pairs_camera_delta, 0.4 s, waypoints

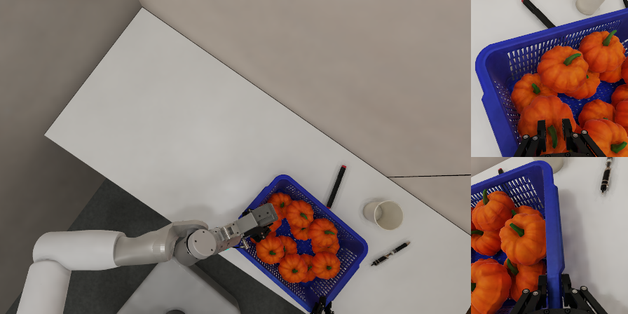R 256 412 891, 31 -69 65, 71 63 32, 17. L 89 177 883, 68 -10 73, 44 85 -29, 20. Camera 1012, 0 -8 -100

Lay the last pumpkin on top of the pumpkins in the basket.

R: position x=+0 y=+0 z=+0 rotation rx=+0.0 ry=-0.1 rz=-0.1 grip=+27 | L: rotation rx=-0.1 ry=+0.0 rz=-0.3 grip=+3
